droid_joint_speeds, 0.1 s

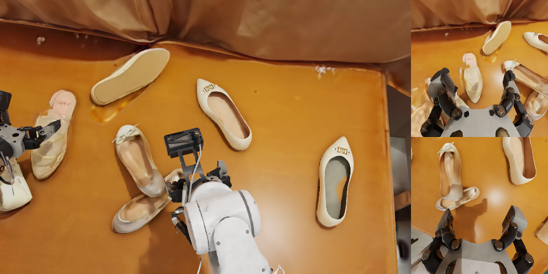R joints -55 -94 43 -96 -72 6 84, 399 125 151, 34 44 -83, 75 -67 -5, 116. L joints 120 -79 -127 -129 57 -3 -41, 327 495 181, 82 25 -51, 30 -95 1, 108. Camera 225 -7 911, 32 20 -92, 52 -85 0

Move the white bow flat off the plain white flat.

[0.09, -0.15, -0.05, 0.20, 0.04, -0.03, -0.05, 0.03, 0.01, -0.01, -0.03, 0.03, -0.02, -0.03, 0.03, 0.11]
